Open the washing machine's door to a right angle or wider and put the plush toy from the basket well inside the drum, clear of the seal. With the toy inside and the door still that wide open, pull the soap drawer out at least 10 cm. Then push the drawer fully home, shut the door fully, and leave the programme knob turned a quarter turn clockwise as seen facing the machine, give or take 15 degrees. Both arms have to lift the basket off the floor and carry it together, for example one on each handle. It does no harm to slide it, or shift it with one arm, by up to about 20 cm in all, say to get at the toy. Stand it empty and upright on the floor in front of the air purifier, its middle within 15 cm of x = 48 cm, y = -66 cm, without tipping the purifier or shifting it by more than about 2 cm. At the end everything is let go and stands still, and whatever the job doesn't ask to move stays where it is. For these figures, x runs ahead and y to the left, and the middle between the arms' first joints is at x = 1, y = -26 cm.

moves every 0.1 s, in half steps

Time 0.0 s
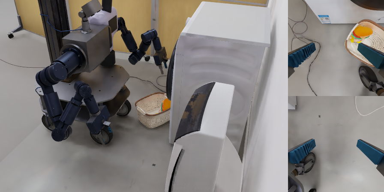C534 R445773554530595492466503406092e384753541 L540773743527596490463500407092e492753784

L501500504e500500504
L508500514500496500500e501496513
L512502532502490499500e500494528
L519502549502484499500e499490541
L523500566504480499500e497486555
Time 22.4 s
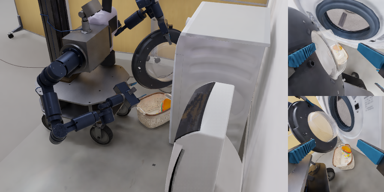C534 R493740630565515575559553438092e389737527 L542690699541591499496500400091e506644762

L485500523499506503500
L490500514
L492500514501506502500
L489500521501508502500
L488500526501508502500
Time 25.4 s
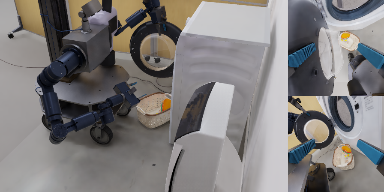C534 R493740630565515575559553438092e389737527 L533690736525596488455501411091e508655800

L502500527501508504500
L500500528501508502500
L500500528501508502500
L500500517
L502502516501504502500
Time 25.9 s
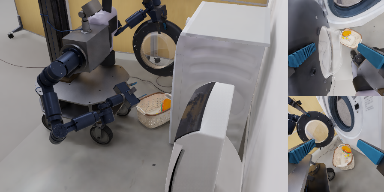C534 R493740630565515575559553438092e389737527 L533690742522597487449500414091e508658805

L502502523501508502500
L502500527501508502500e486500525
L504500528501508502500e486498525
L504500528501508502500
L502500527501508502500
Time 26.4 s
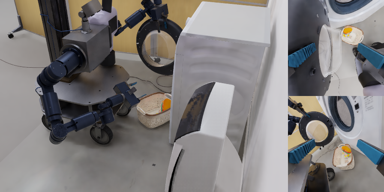C534 R493740630565515575559553438092e389737527 L534691750519597487442500419091e505659810

L502500527501508502500
L502500516
L505500518500504500500
L507502525500508500500e486500520
L509502524500508500500e484498521
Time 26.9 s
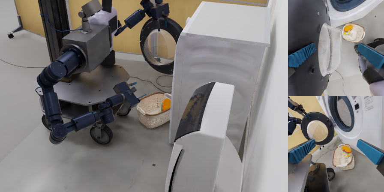C534 R493740630565515575559553438092e389737527 L535691756517597486436500423091e504661814

L509498524500506500500
L508500527500506500500
L508500527500508500500
L510500526500508500500
L506500517
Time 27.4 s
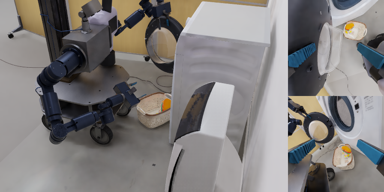C534 R493740630565515575559553438092e389737527 L537691762516597485431500428091e502662817

L502500506
Le493492505
L491496493e491486504
L482492487
L482492487
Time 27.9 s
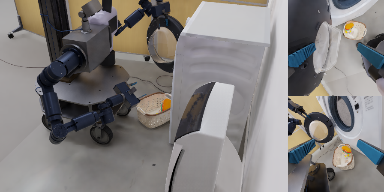C534 R493740630565515575559553438092e389737527 L535690762516598485431500427091e501661818

L484492487
L487492488
L488494490
L491496493
L491496493e488484502
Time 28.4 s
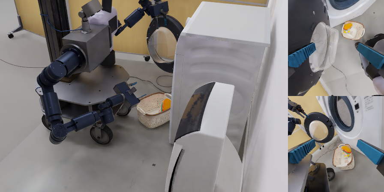C534 R493740630565515575559553438092e389737527 L532688759516598485431500427091e501659817

L491496493e486482503
L492494495
L492496495
L493496494
L494498496
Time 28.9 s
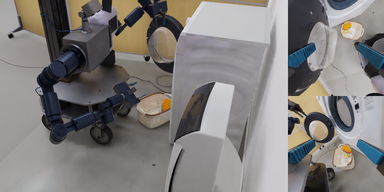C534 R493740630565515575559553438092e389737527 L530687757516597485431500427091e499656817

L494498496
L494498496
L496498495
L497498497
L497498497e489486504
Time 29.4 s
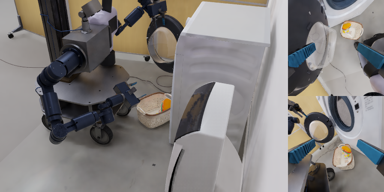C534 R493740630565515575559553438092e389737527 L529687756516598485431500427091e499655816

L497498497e489486504
L497498499
L497500497
L495498498
L495498498
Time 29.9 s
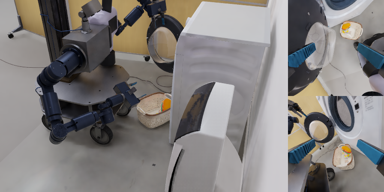C534 R493740630565515575559553438092e389737527 L528686755516597485431500427091e498654816

L497500497
L497500497
L497498497
L497498497
hold
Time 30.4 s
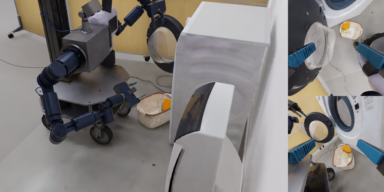C534 R493740630565515575559553438092e389737527 L527686755516598485431500427091e498653816

hold
Le491492504
Le491492504
hold
hold
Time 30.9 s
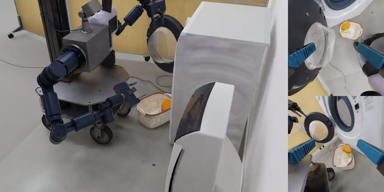C534 R493740630565515575559553438092e389737527 L527685754516598485431500427091e497652815

hold
L504502499503498501500e502494493
L512512491510490505500e510486475
L521524483519478506500e521478449
L529534476527470505500e530474427
L533544468533464502500e534472404
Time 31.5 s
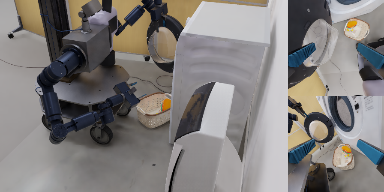C534 R493740630565515575559553438092e389737527 L532691750514599503446511416091e502648802

L535550463540458498500e537478383
L536554459544458492500e534488365
L532558454545460483500e528500359
L525558454544464475500e518514356
L520554452540470470500e509524360
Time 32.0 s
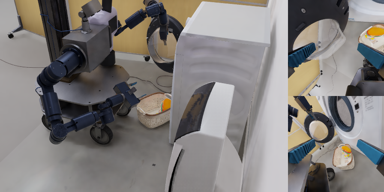C534 R493740630565515575559553438092e389737527 L540706738519586547487550414091e509647767

L516548451535476467500e499532370
L507540452530484467500e492536383
L503532458523488472500e487534404
L501524468515492477500e487526432
L499514481510498486500e490516463
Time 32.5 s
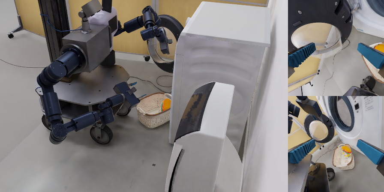C534 R493740630565515575559553438092e389737527 L542715727531567567513567427091e507655742

L500504494505500496500e497506486
hold
hold
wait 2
L504506494497500497500e503504501
L509528473487498494500e510522498
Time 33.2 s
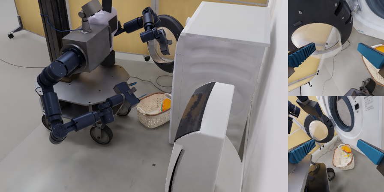C534 R493740630565515575559553438092e389737527 L542717726532567567516566427091e507659740

L514558447476496492500e519548495
L517584427465492492500e526572494
L514604413456486491500e528592496
L511620406450476491500e525610497
L507632405445466495500e517624500
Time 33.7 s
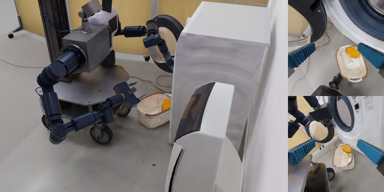C534 R493740630565515575559553438092e389737527 L547743704530586541535530411092e513681739

L500638416444456500500e508632505
L498644434450446504500e497638508
L496648455456438508500e483638511
L491646478465434509500e474630516
L487642499474436510500e467618519
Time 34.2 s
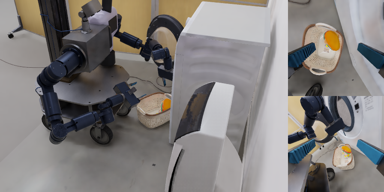C534 R493740630565515575559553438092e389737527 L546782691513598513580498440092e510715742

L482634515483442511500e461604521
L480616525488450509500e462584519
L481588524494464507500e470560516
L487552516498480505500e481532507
L494518507501492502500e493512503
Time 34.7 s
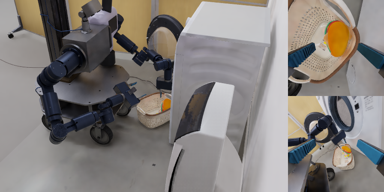C534 R493740630565515575559553438092e389737527 L542805696502600509596500472092e503733746

hold
hold
hold
hold
L501512502500502500491
L499524503500502500491
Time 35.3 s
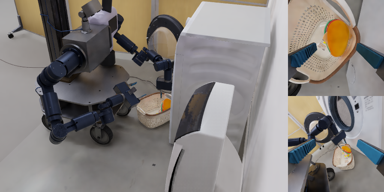C534 R493740630565515575559553438092e389737527 L542806695503600508596500472085e502733746

L497528503
L499528503
L499528503
L497526503500502500500
L497520503
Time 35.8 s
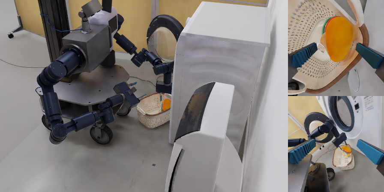C534 R493740630565515575559553438092e389737527 L541813696503600508596500471084e500736746

L501522502
L501526502
L501526502
L501528502
L499528503
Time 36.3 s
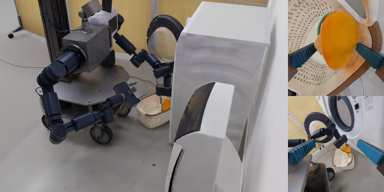C534 R493740630565515575559553438092e389737527 L542820697503600508596500471084e499737745

L501528502
L500522500
L497508499500500500460
L498502501500500500460
L500500500500502500460
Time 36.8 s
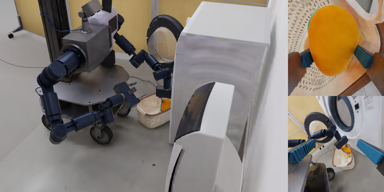C534 R493740630565515575559553438092e389737527 L542824697503600508596499471064e498738745

L500500500500502500460
L498500501500500500460
L500500500500500500460
L498490501
L497476499
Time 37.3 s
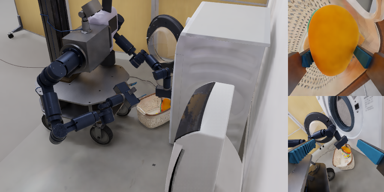C534 R493740630565515575559553438092e389737527 L541822696503600508595500470063e498738745

L499472498
L500472500
L498472501
L500472500
L501472502
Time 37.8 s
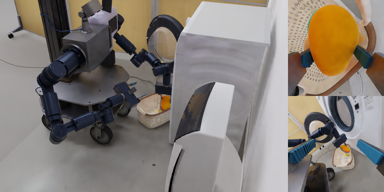C534 R493740630565515575559553438092e389737527 L541815697503600508595500470063e500737747

L500478500
L496480500
L491476499
L491474499
L491474499
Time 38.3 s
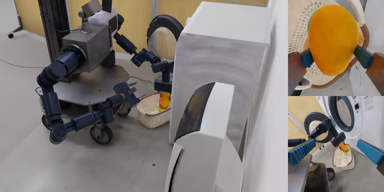C534 R493740630565515575559553438092e389737527 L539809696503600508595500470063e501737748

L492474501
L491474499
L493474498
L493478498
L494478500
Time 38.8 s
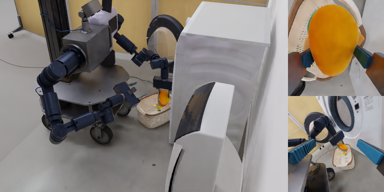C534 R493740630565515575559553438092e389737527 L536802696503600508595500470062e502736749

L491476499
L491474499
L491474499
L491474499
L491474499
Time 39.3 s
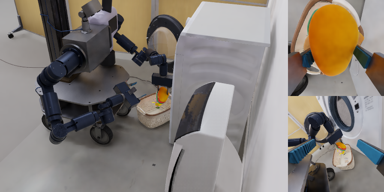C534 R493740630565515575559553438092e389737527 L534795696503600508595500470062e502735749

L489474498
L491478499
L497490499
Le493506494
Le492508495
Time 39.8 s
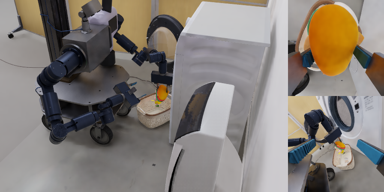C534 R493740630565515575559553438092e389737527 L533791696503600508595499470062e503734748

hold
hold
hold
L503484490499508498490e505490496
L505444462498530490490e521460483
L502396433502558482490e535422469
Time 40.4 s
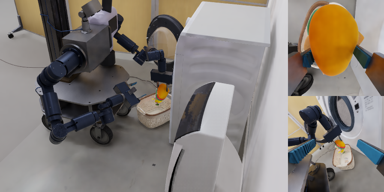C534 R493740630565515575559553438092e389737527 L533783690509599507589495454062e505728746

L492368428510578475490e542390458
L480364443521588471490e537368458
L477378473536588471490e525358458
L482396505545578472490e510360464
L489420528546560476490e499376475
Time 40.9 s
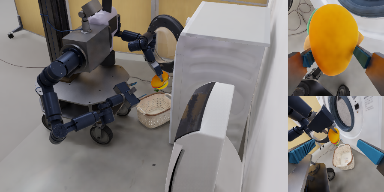C534 R493740630565515575559553438092e389737527 L527752682540590516528504404061e512696735

L499442537542542480490e493402481
L504464528525522488490e493442492
L502486510509508496490e497478497
hold
hold
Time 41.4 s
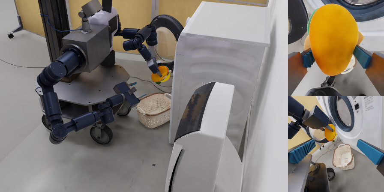C534 R493740630565515575559553438092e389737527 L528746687550584523514519403061e511682734

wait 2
L507494497499502496490e501492504
L530478495493506488490e506472517
L555458492488514479490e512448536
L570440493486520473490e511426551
L575430499485524472490e505410564
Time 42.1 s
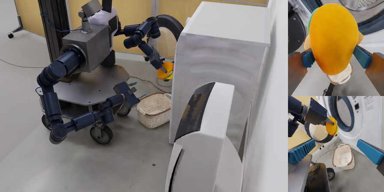C534 R493740630565515575559553438092e389737527 L539736685565575509503509400061e512670742

L567424509487528473490e498400578
L554426518491528476490e487398584
L534434528493528481490e479404590
L513450534494528490490e471416592
L496462536495524493490e467430588
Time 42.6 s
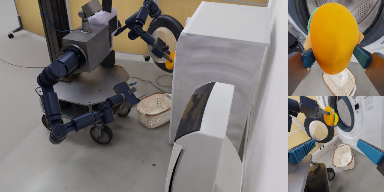C534 R493740630565515575559553438092e389737527 L548721692576563484477502403061e508646764

L485478534496520500490e468448572
L482486526496514501490e473462558
L488490513498508501490e484480532
L495496504e494492511
hold
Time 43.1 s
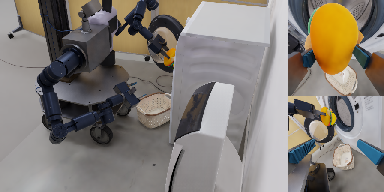C534 R493740630565515575559553438092e389737527 L546718696574563476468501405061e504639775

hold
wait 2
L508504493498498501490e502502495
L531516475494496502490e506506481
L563532457491494504490e512512463
L590546444488494502490e514520447
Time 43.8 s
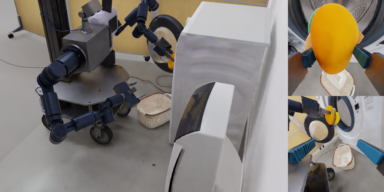C534 R493740630565515575559553438092e389737527 L556722689573563474472494404060e505641769

L611556443489496498490e516526436
L626562448493500494490e518534429
L627564458499504492490e515540428
L617562470503508492490e512542431
L601554479509510490490e508542437
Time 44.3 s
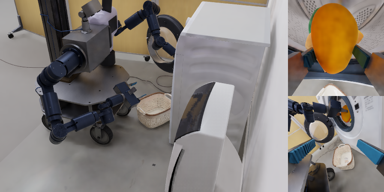C534 R493740630565515575559553438092e389737527 L589738678577557471469493405060e509650752

L582546486512510491490e505540447
L557536491510510494490e502530461
L531520497507506497490e500518478
L510508498e500506494
hold
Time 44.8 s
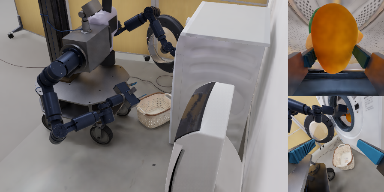C534 R493740630565515575559553438092e389737527 L600744676577556470464500407060e510656743

hold
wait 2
L506510498501502502490
L512518493501502504490
L514522492501502504490
L515522490501502504490
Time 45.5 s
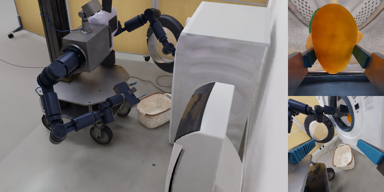C534 R493740630565515575559553438092e389737527 L602748674575558469462500407059e510659741

L514524492502502506490
L514522492502504506490
L516522492
L509514495
L505518496501502504490
